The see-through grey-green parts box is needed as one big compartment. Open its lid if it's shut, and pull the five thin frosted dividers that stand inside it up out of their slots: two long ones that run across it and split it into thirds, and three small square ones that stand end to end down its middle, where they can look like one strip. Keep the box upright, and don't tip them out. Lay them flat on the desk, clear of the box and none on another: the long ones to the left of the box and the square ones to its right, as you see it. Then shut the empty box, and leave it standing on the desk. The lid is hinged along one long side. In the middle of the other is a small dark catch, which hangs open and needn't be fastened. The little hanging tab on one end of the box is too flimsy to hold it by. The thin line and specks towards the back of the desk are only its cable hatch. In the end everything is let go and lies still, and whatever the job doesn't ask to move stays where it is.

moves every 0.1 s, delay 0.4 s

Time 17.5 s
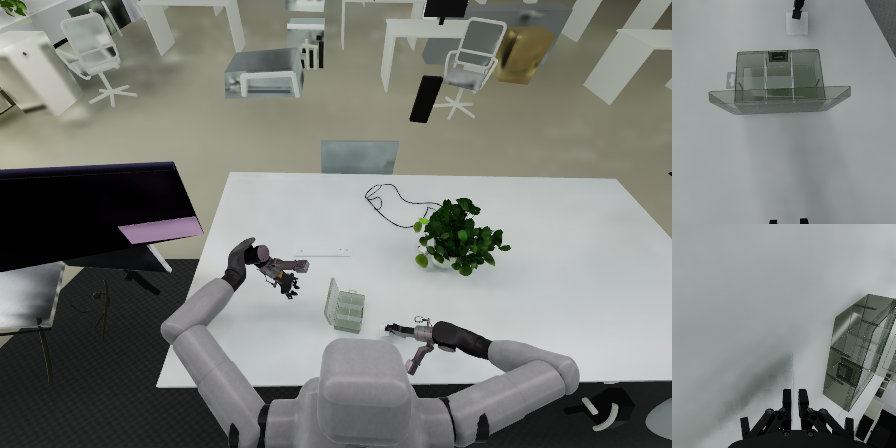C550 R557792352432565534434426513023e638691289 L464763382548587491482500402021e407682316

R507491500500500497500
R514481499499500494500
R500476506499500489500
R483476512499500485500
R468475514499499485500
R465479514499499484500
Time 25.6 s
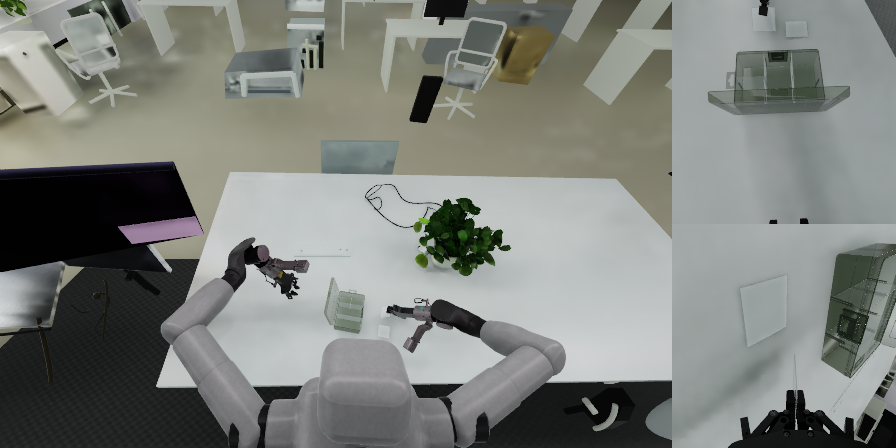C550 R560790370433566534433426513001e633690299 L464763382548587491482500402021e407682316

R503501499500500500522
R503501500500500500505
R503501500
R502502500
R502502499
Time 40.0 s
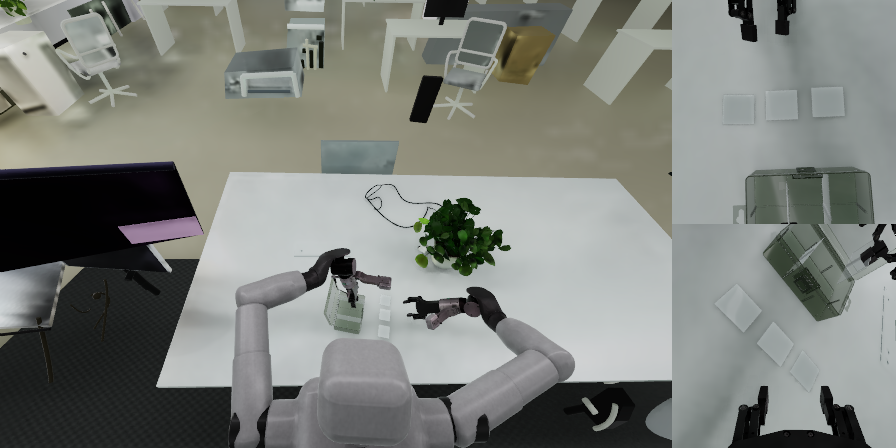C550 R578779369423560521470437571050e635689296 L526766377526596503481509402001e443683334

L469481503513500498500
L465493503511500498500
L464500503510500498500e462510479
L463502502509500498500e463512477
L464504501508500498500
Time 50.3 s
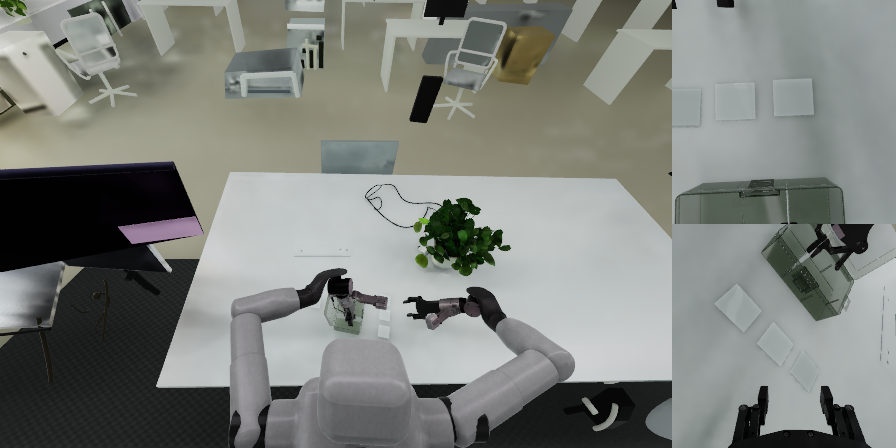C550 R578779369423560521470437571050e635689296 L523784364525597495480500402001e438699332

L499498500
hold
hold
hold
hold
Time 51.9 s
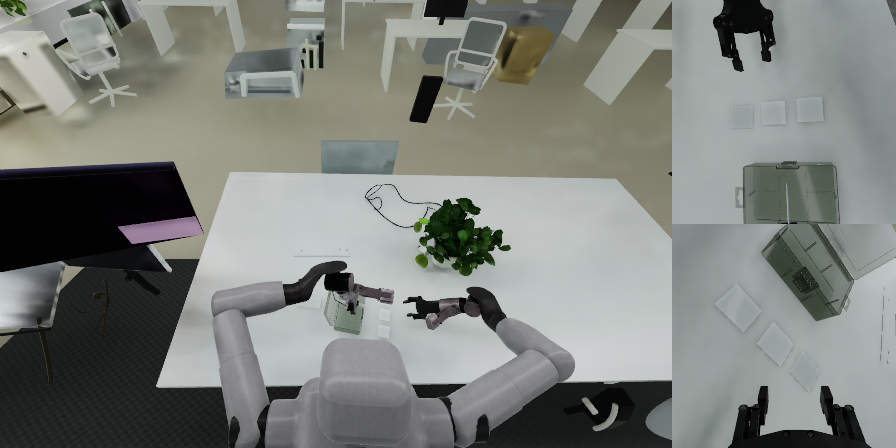C550 R578779369423560521470437571050e635689296 L522749364530593519480526406001e426686329

L463503498508500498500
L462504499508500499500e466499465
L462505498508500499500e468499463
L473503499506500499500
L473504499506499499500
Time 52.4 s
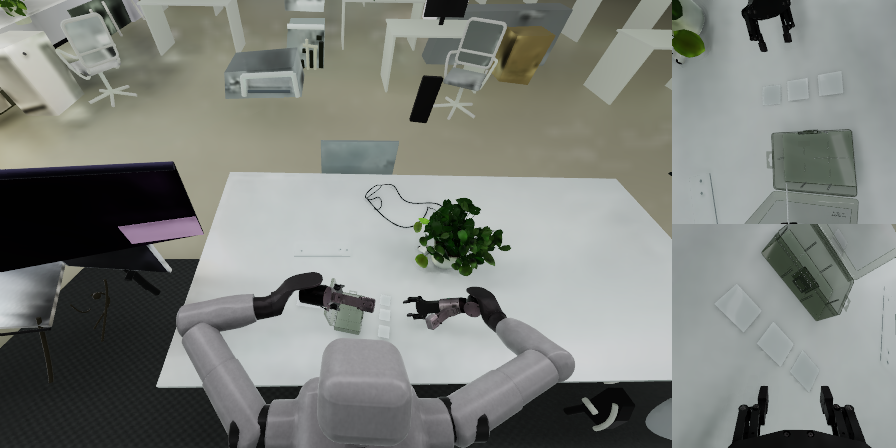C550 R578779369423560521470437571050e635689296 L506743366535586538482546413001e408684317

L468504499508500499500
L462506498508499499500
L474505498505499499500
L476512497504499499500
L473517499507500498500
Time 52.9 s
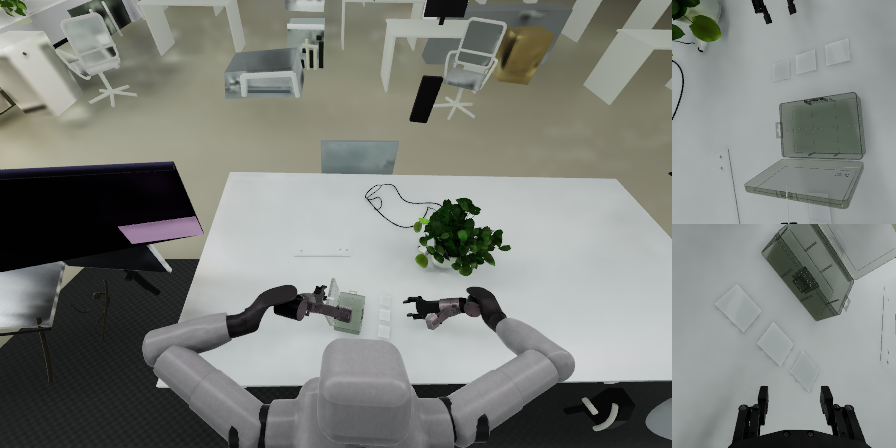C550 R578779369423560521470437571050e635689296 L490744366537578550483558421001e395685300

L474519497505499499500
L484527496502499499500
L493534497502500499500
L493539497502500500500
L496540497
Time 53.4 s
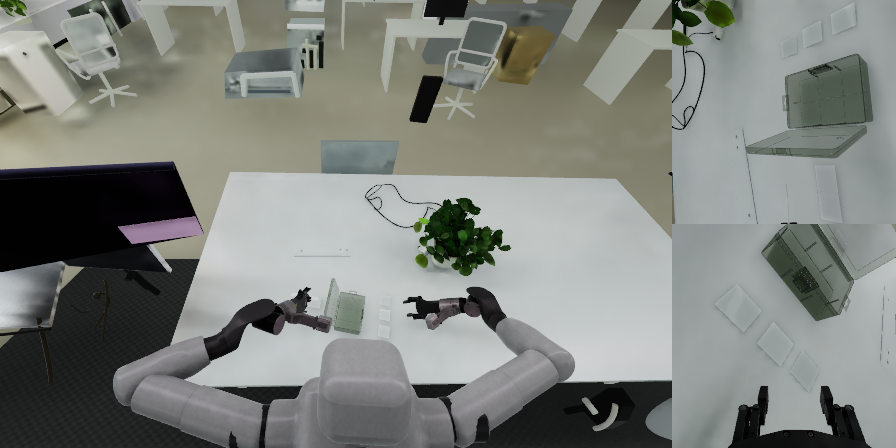C550 R578779369423560521470437571050e635689296 L476749366538571559485568428001e388687285

L500541497500500500500
L502541497501500500500
L501531496
L501531496500501500500e503514506
L501532498e505516507
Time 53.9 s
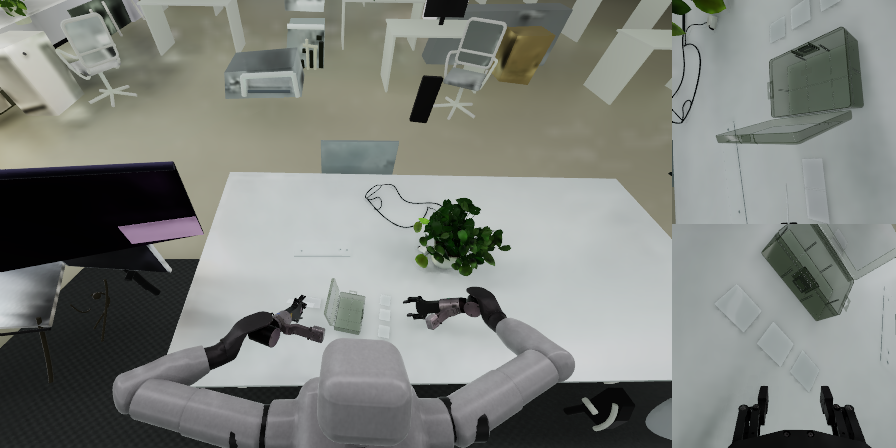C550 R578779369423560521470437571050e635689296 L474765367539567563486572432001e387690283

L501534496500500499500
L502527498
L501518497
L501514498
L501514499
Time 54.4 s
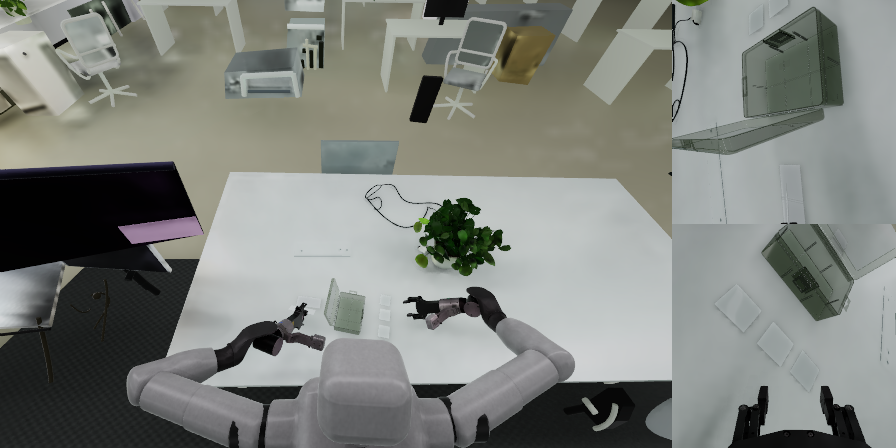C550 R578779369423560521470437571050e635689296 L474780366540565565486574434001e389696287

L501515498
L501512498
L501511498
L501510498
L501510498
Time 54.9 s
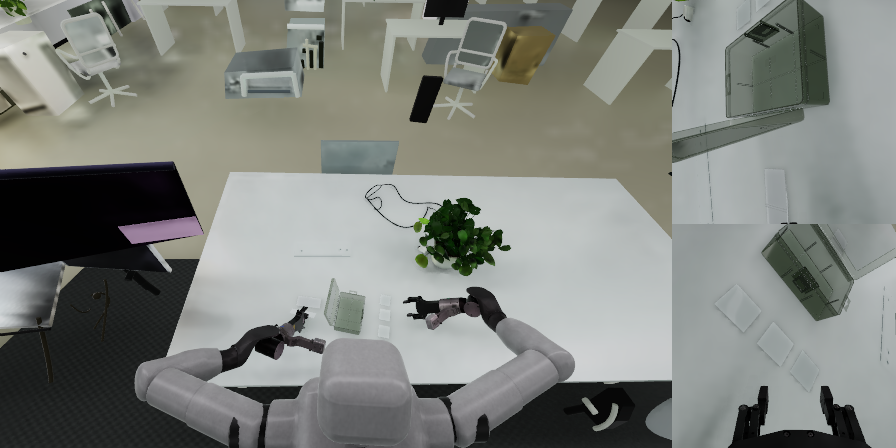C550 R578779369423560521470437571050e635689296 L474787366540565565486574434001e391699290

L501510499
L501506498500500500528
L500503497500500500528
L500501497500500500522
L501501498500500500505
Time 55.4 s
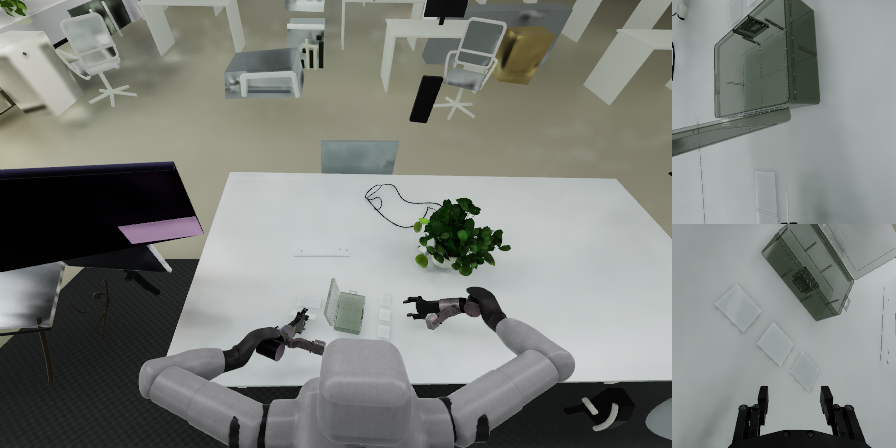C550 R578779369423560521470437571050e635689296 L474791366540565565486574434001e392701291

L501502498
L501502498
L501502498
hold
hold
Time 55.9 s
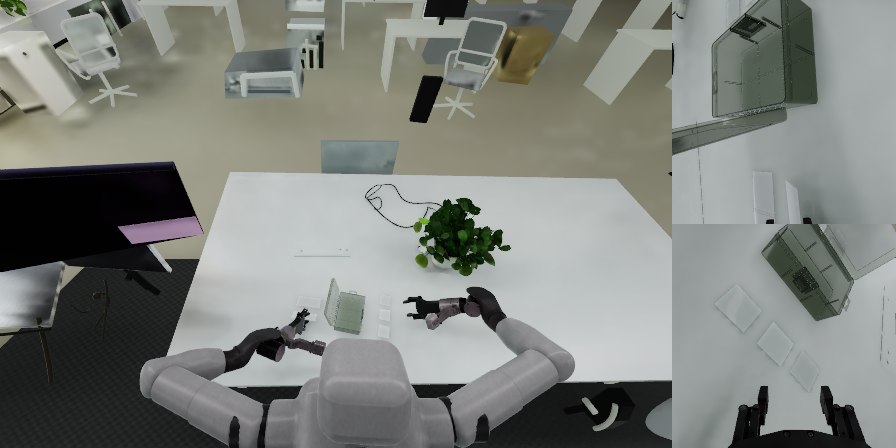C550 R578779369423560521470437571050e635689296 L474791366539565565487574434027e392702291

hold
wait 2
R490504499494504503500 L499491491
R479507498488507506500 L497481483499500499500
R472510494485506507506 L501478490496500496500
R472511494485507507506 L506479501494499494500
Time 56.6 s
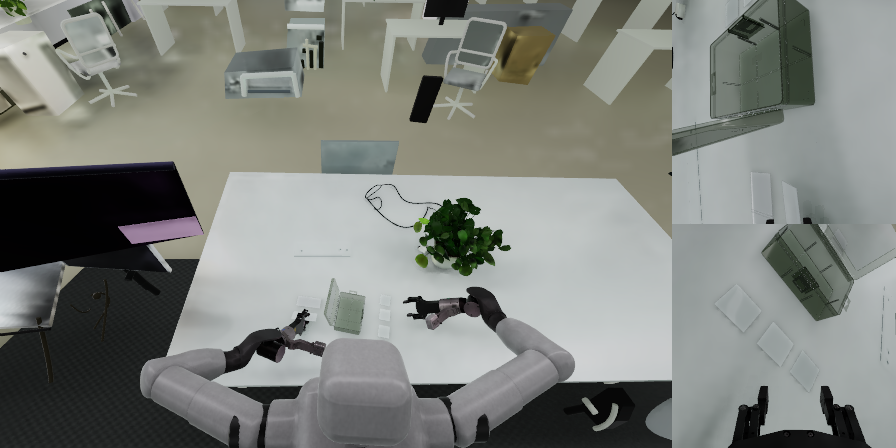C550 R578779369423560521470437571050e635689297 L474792365539565565487574434027e392701290

R473511494486507506507 L510478511493499492491
R473511493486507507505 L511479513493499492491
R473510494486507507506 L510479516493498492489
R473511493485506506500 L512479515492499492494
R472510493485506507506e493514506 L512479515493499492492
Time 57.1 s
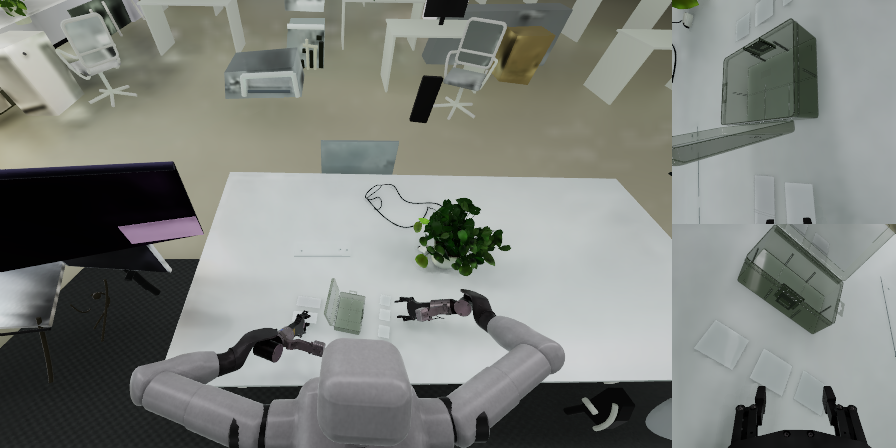C550 R567782369419555519489453587056e632691301 L477783361545568558493568427025e390697287

R472510494486507507500e494516505 L512479515493499492494
R475510495487507507506 L511481514493499492494
R478508494489505506500 L509483513495499493500
R483507496491504504500 L507486510496499495500
R490504498495502502500 L504491507498499498500
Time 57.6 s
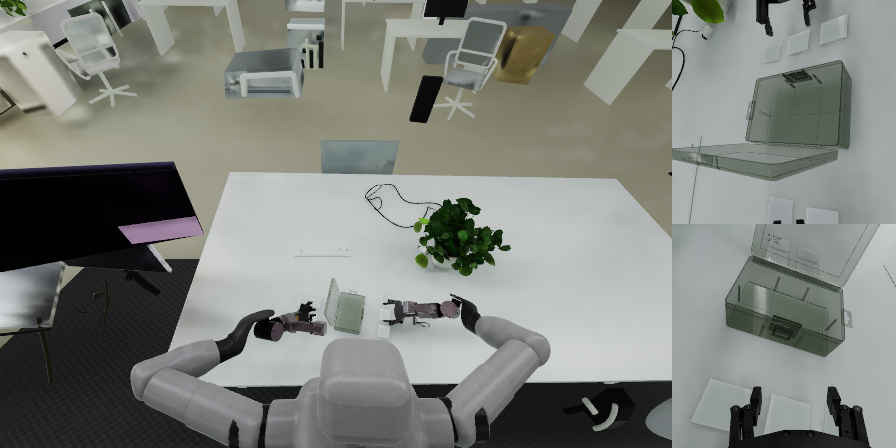C550 R554787367414548518507476597064e628696306 L483775366554569548504555417011e390696290

R491503498496502502500 L503492506499500498494
R491503499495503502500 L503493505498500497494
R490503498495502502500 L503492506498499497500
R490502498496501502500 L504493505498499498500
R491503498496502502500 L504493505498500498500
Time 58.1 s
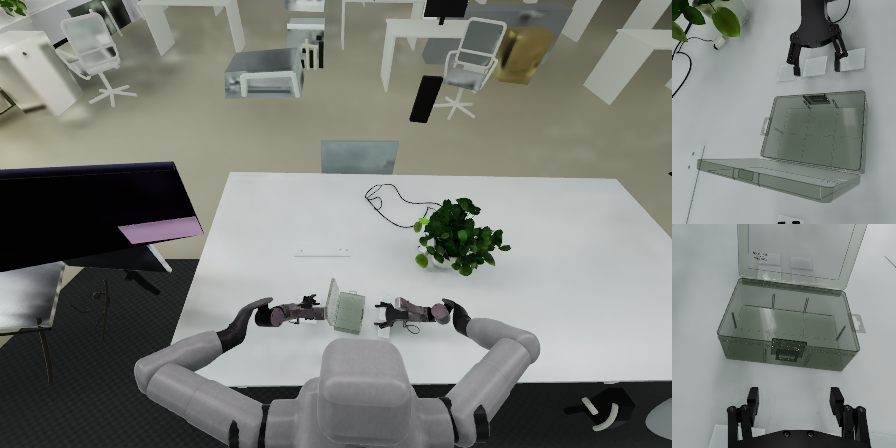C550 R546789366412544518515490598068e626700308 L487770370559568544509548413002e392696293

R492503498496502502500 L503493505498500498500
R493502498497502502500 L502493505498500498500
R495501499 L501495504
R497501499 L500497503
R498500500 L500498502
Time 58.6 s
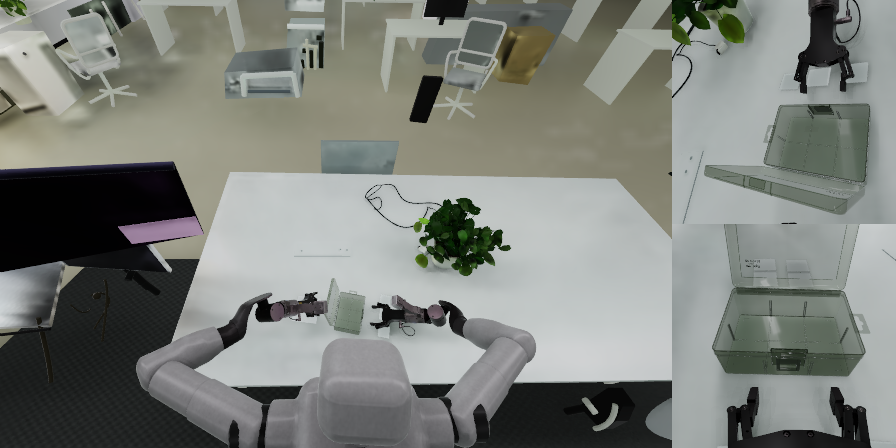C550 R542790366412543519520498598068e625701308 L489767371561568541511544411000e392696294

L500498501
L500498501
L500498501
L500498501
hold
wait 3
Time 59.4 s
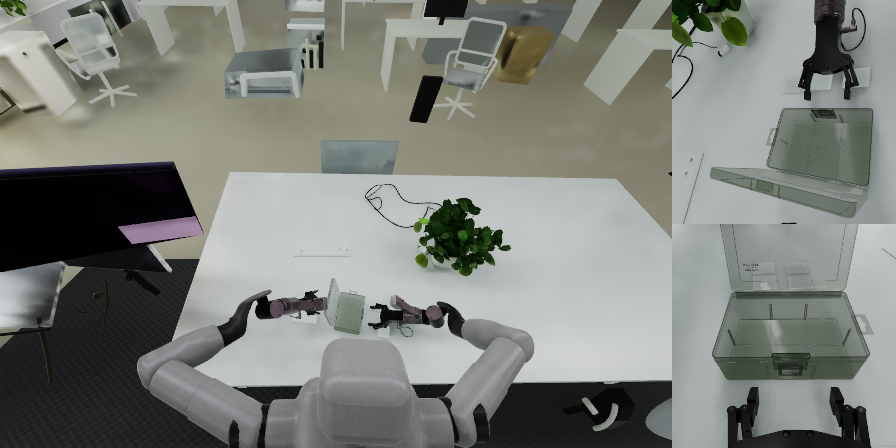C550 R541790366411542519521500598068e624702309 L489766372562568540512543410000e393696295

R494502501 L505499499
R487504502 L511497498
R484505502 L519494496
R485505502500499500500 L524492495501500500500
R491503501 L531493494
R497501501 L537494492
L526496494
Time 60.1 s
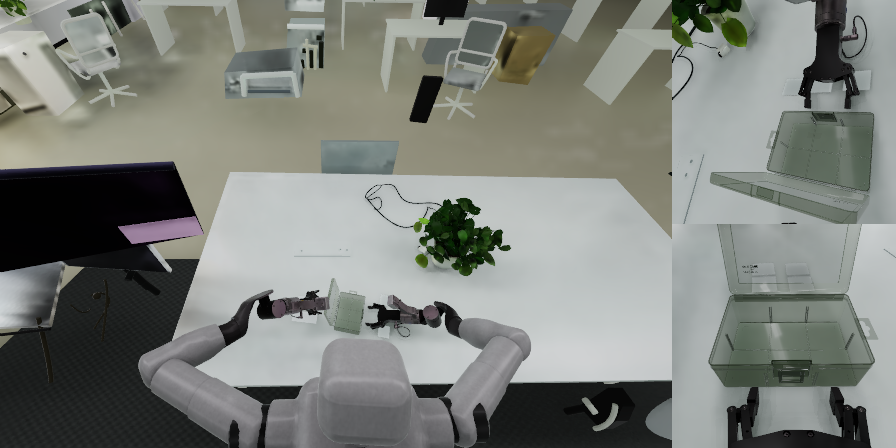C550 R537792366411542519521500598068e623703310 L492765372561568540512542410000e394696297

L525501493
L530506494
L525505492
L523509493e512516510
L527515494
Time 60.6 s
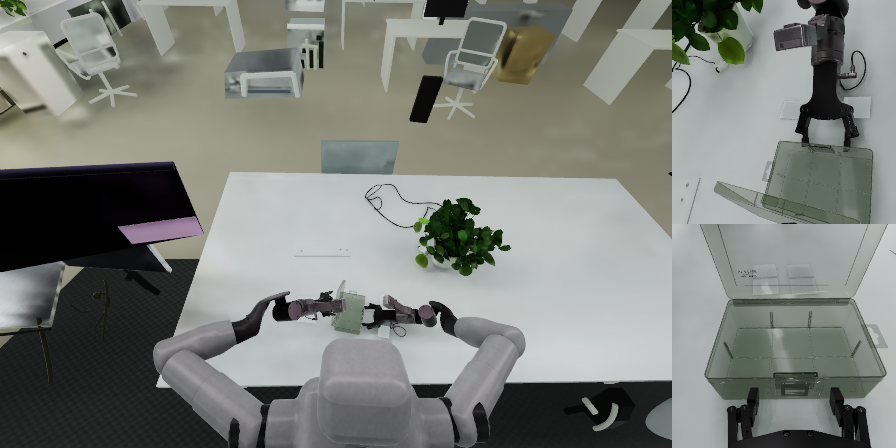C550 R535792366411542518520500598068e621704312 L505763370561567542513544411000e399699304

L523512493
L517514495
L515518497
L517520494
L510513496
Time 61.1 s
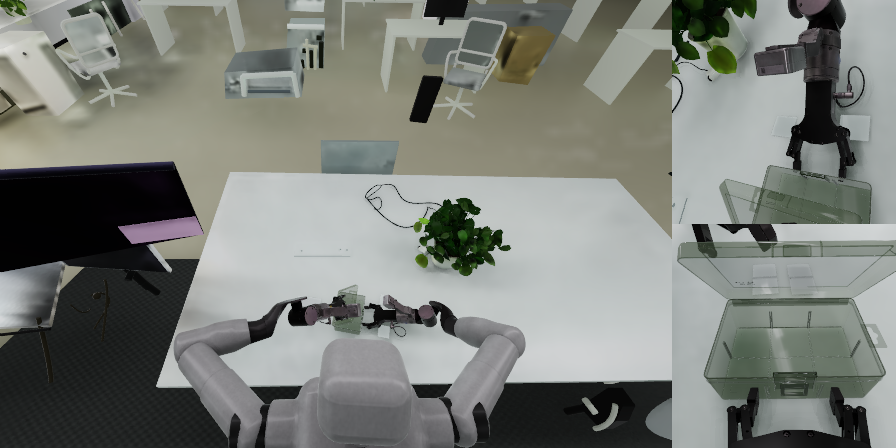C550 R535792367411542518520500598068e621704312 L518767366562567541512543411000e405705310

L506512497
L505513498
L506513496
L505511497
L504510498
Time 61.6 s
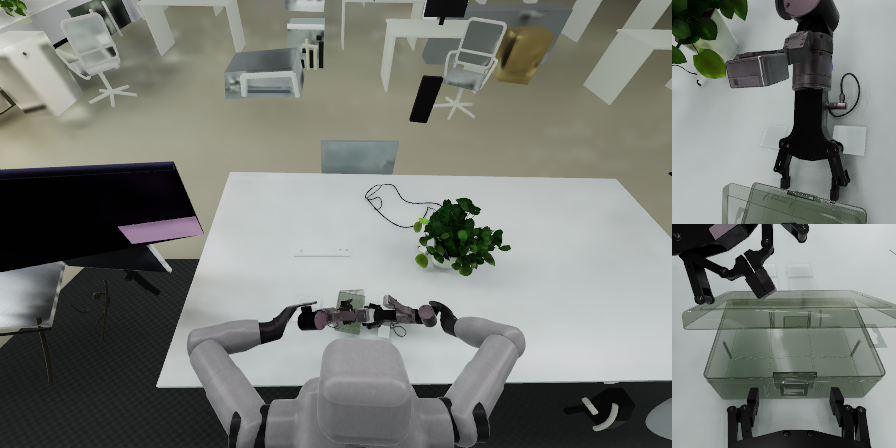C550 R535792367411542518520500598068e621704312 L524773366562567541512544411000e410710313

L503509498
L504509498
L504509497
L503507497
L501504498
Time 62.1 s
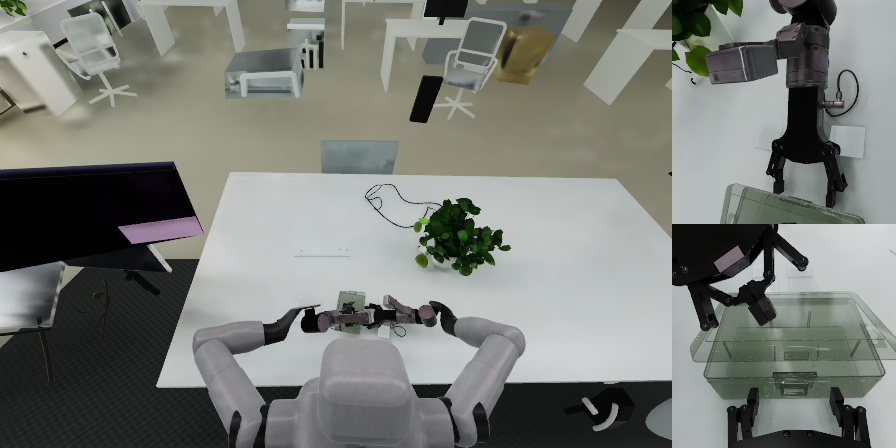C550 R535792367411542518520500598068e621704312 L526777365562567541512543411000e412712314

L500502499
L500502499
L500502499
L500502499
hold
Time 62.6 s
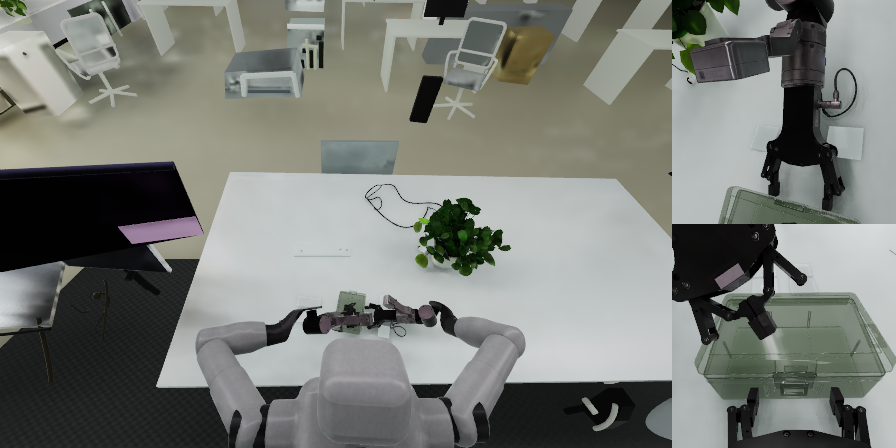C550 R535792367411542518520500598068e621704312 L527779365562567541512543411000e414713314

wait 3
L501503500
L501506500
L501505499
L501505499
L501506500
L500505500
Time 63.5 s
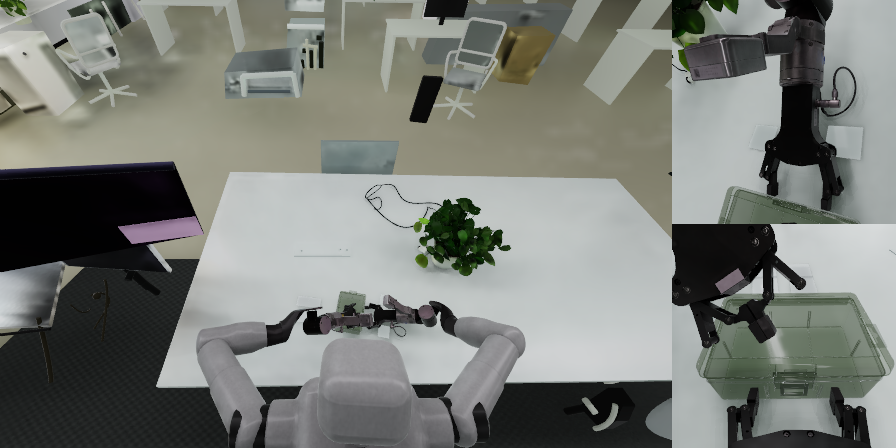C550 R535792367411542518520500598068e621704312 L528781365562567541512543411000e414714314

L500500500
L500500500
L500499500
hold
hold
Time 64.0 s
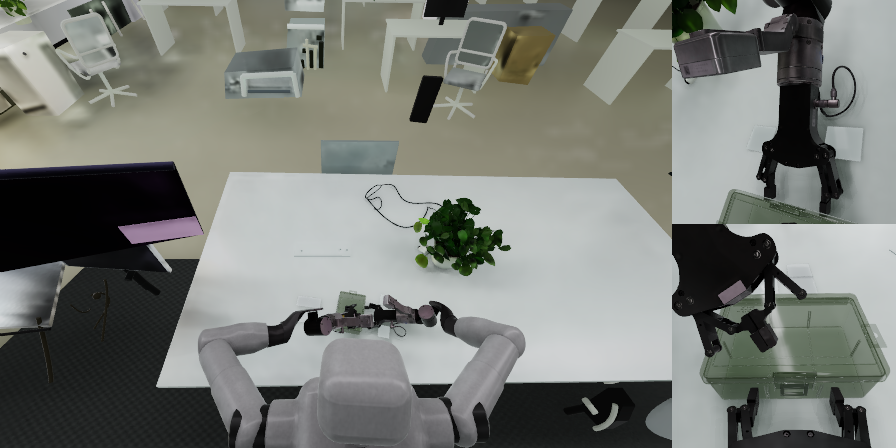C550 R535792367411542518520500598068e621704312 L528782365562567541512544411000e415715315

hold
R512493498 L496485501500500500514
R524487496 L493470501500500499507
R520490498 L495475504502500499505
R519490497 L485483505502500500518
R524486493 L473484505500500500520
R532485495 L466481508500499500514
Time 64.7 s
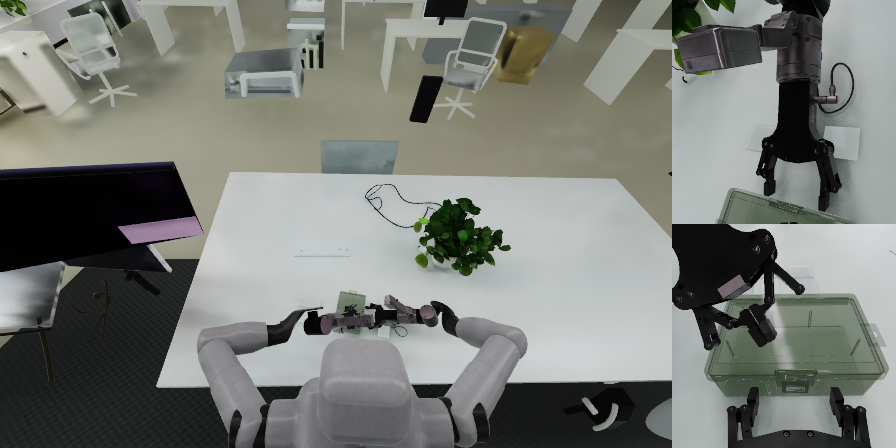C550 R539790366411542518520500598068e623703310 L527777364562567540512543410008e413712314

R531484495 L467481509501499500526
R531484495 L467481508501500500524
R530485496 L468482508501500500516
R520490497 L477487507e487493484
R516491497e508498486 L482490505501499500524e490496486
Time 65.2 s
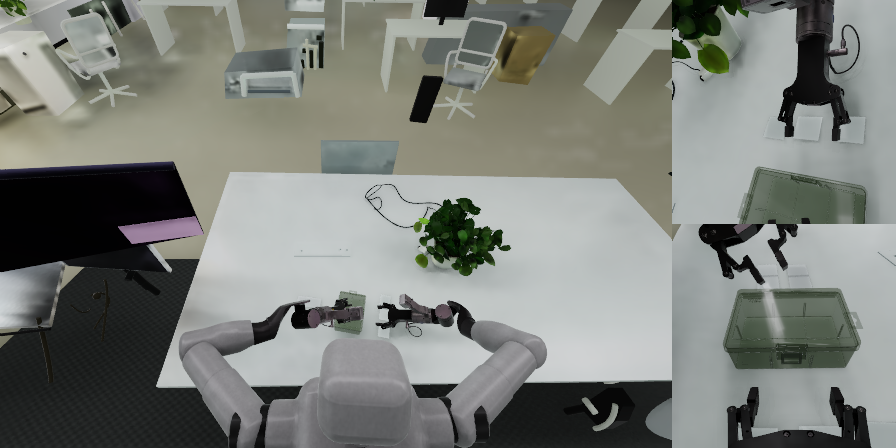C550 R551784363411542518519500598068e630698303 L515769366562567540512543410032e404706309

R515491496e507498486 L484491503500500499524
R516492498 L484491504500500499516
R512494497 L486491505
R510494499 L488493504
R508495499 L490494503
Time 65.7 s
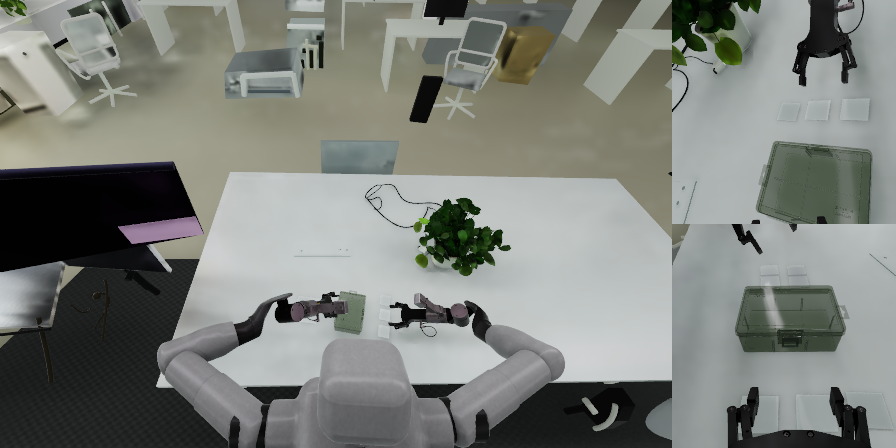C550 R562778361411542518520500598068e634694296 L504763369562567540512543410067e397701302

R507495500 L492495503
R507496500 L493495502
R508496500 L493494502
R508496500 L492494503
R505497500 L495495502
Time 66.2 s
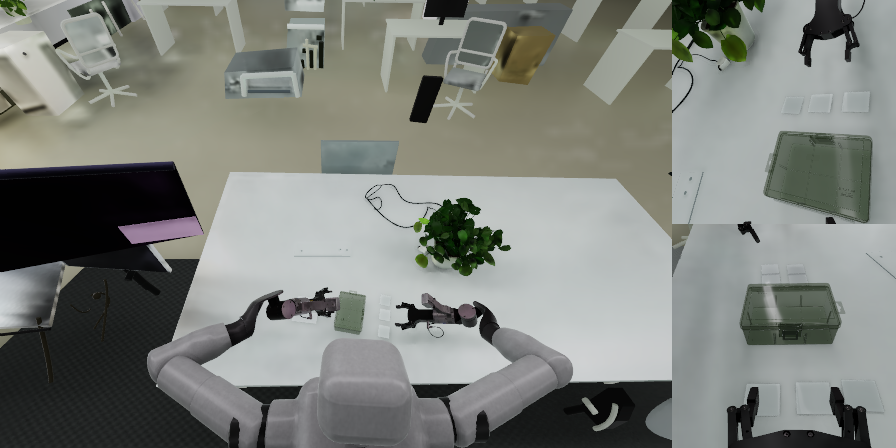C550 R566776360411542518520500598068e636693293 L499761370562567540512543410070e395698298

R502498501 L498497502
L500498501
hold
hold
hold
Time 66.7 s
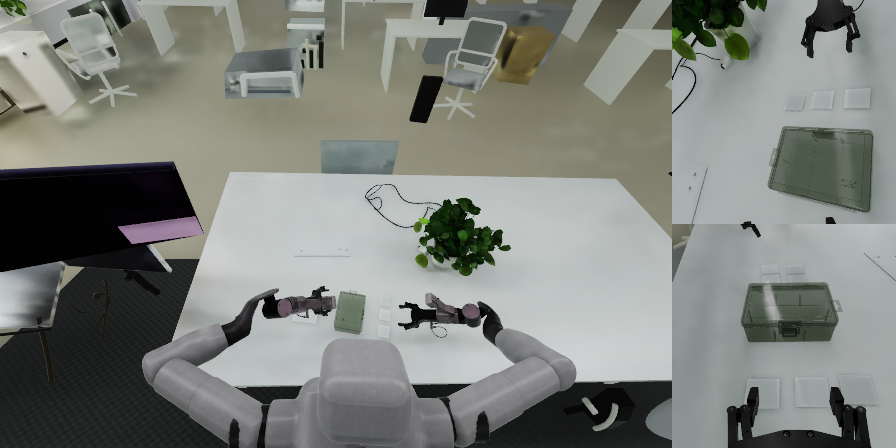C550 R569775360411542518520500598068e637693292 L496760370562567541512543410070e394697297

hold
hold
hold
hold
hold
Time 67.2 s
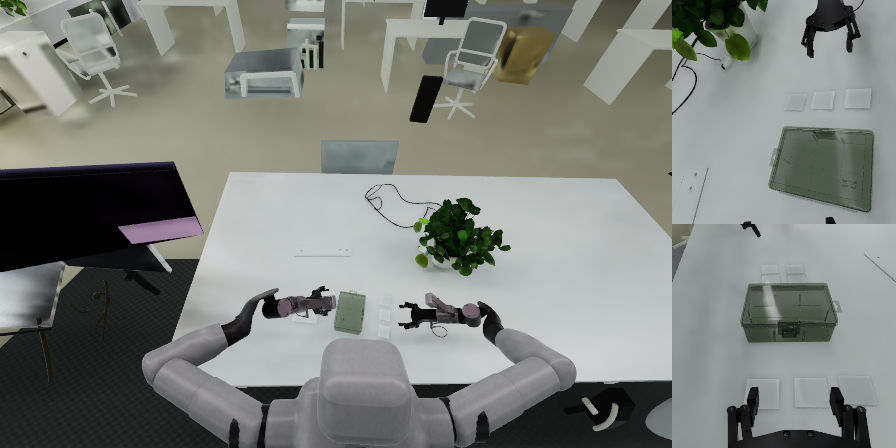C550 R569775360411542518520500598068e637692292 L496759371562567541512543411070e394697297

hold
hold
hold
hold
hold
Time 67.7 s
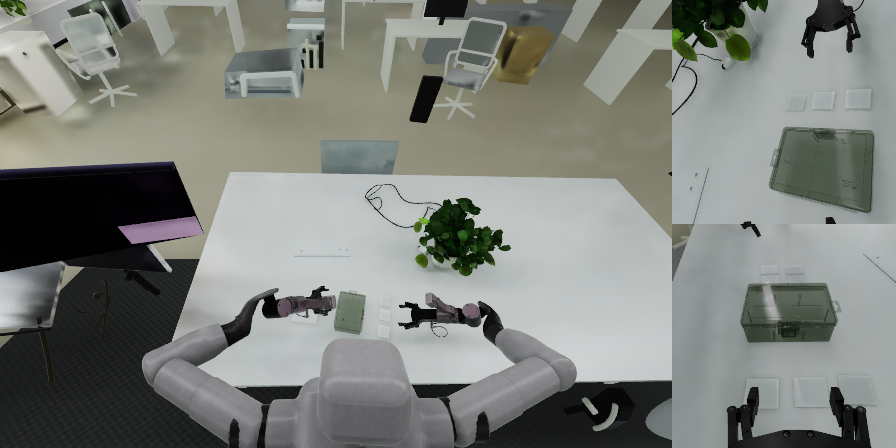C550 R569775360411542518520500598068e637692292 L496759371562567541512543411070e394697297

hold
hold
hold
hold
hold
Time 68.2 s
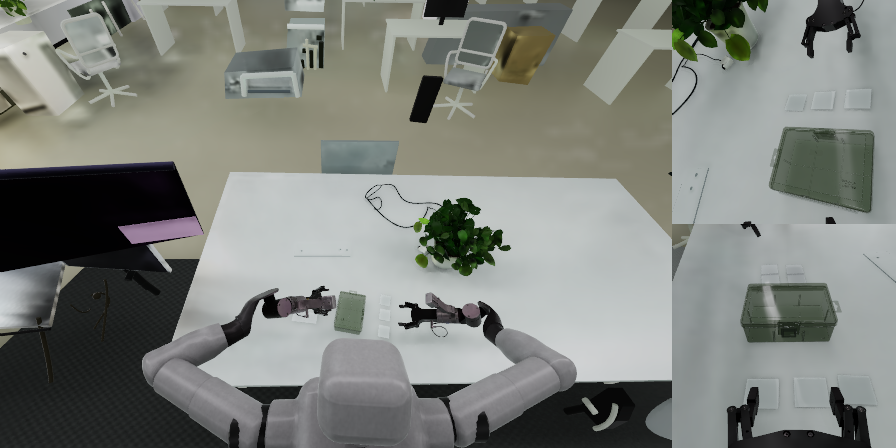C550 R569775360411542518520500598068e637692292 L496759371562567541512543411070e394697297

done
